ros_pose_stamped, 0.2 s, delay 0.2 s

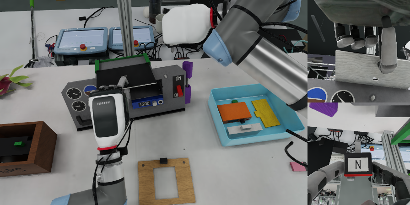R 810 -153 283, 58 9 -81, -15 99 0, 42, tips -6 75 238, -4 139 227, -24 81 150, -42 83 144, -64 89 139. L 625 17 256, 91 -27 -33, 35 5 94, 5, tips 7 106 224, 3 131 219, 19 91 151, 38 92 152, 53 88 140. Camera 216 -44 794, 53 -4 -85, -6 -100 1
right_pose: {position: {x: 0.8104, y: -0.1530, z: 0.2826}, orientation: {x: -0.072, y: 0.949, z: 0.023, w: 0.306}}
right_gripper: {position: 0.0417}
right_thumb: {thumb_x: -0.0060, thumb_y: 0.0754, thumb_z: 0.2377}
right_index: {index_x: -0.0038, index_y: 0.1390, index_z: 0.2275}
right_middle: {middle_x: -0.0236, middle_y: 0.0808, middle_z: 0.1496}
right_ring: {ring_x: -0.0423, ring_y: 0.0833, ring_z: 0.1442}
right_little: {little_x: -0.0643, little_y: 0.0885, little_z: 0.1391}
left_pose: {position: {x: 0.6248, y: 0.0174, z: 0.2559}, orientation: {x: 0.616, y: 0.532, z: 0.312, w: 0.490}}
left_gripper: {position: 0.0055}
left_thumb: {thumb_x: 0.0072, thumb_y: 0.1056, thumb_z: 0.2236}
left_index: {index_x: 0.0032, index_y: 0.1309, index_z: 0.2193}
left_middle: {middle_x: 0.0185, middle_y: 0.0912, middle_z: 0.1514}
left_ring: {ring_x: 0.0376, ring_y: 0.0919, ring_z: 0.1518}
left_little: {little_x: 0.0527, little_y: 0.0883, little_z: 0.1405}

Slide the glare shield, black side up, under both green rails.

right_pose: {position: {x: 0.8104, y: -0.1528, z: 0.2825}, orientation: {x: -0.073, y: 0.949, z: 0.023, w: 0.306}}
right_gripper: {position: 0.0000}
right_thumb: {thumb_x: -0.0057, thumb_y: 0.0746, thumb_z: 0.2379}
right_index: {index_x: -0.0039, index_y: 0.1383, index_z: 0.2273}
left_pose: {position: {x: 0.6456, y: 0.0205, z: 0.2483}, orientation: {x: 0.617, y: 0.529, z: 0.317, w: 0.489}}
left_gripper: {position: 0.0000}
left_thumb: {thumb_x: 0.0072, thumb_y: 0.1054, thumb_z: 0.2237}
left_index: {index_x: 0.0033, index_y: 0.1306, index_z: 0.2192}
left_middle: {middle_x: 0.0185, middle_y: 0.0912, middle_z: 0.1513}
